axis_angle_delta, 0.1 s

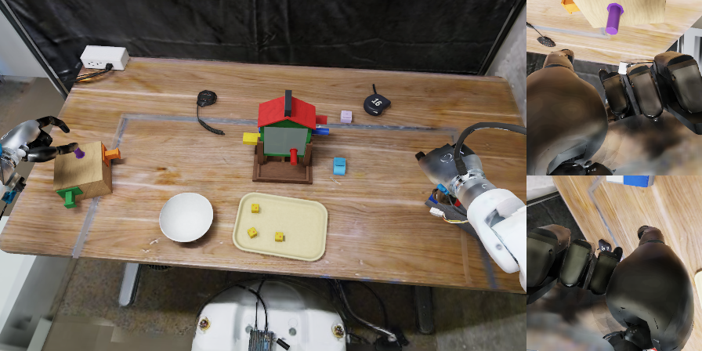R 438 -325 239, 28 -22 -93, -96 -15 -26, 35, tips 3 -135 244, 3 -179 244, 13 -139 144, 30 -147 140, 45 -146 122. L 562 525 170, 48 -47 -74, 76 64 8, 40, tips -43 134 240, -43 184 240, -17 145 149, 0 151 138, 18 158 128. Camera 38 19 900, 52 2 -86, 4 -100 0

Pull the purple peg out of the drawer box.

right position: 0.0 0.0 0.0; rotation: 0.71 -0.51 -0.48 0.1; gripper: 3.6; thumb: 0.0 0.0 0.0; index: 0.0 0.0 0.0; little: 0.0 0.0 0.0
left position: -0.4 2.2 -0.6; rotation: -0.57 0.31 0.76 5.2; gripper: 3.9; thumb: 0.0 -0.1 0.0; index: 0.0 0.0 0.0; little: 0.0 0.0 0.0
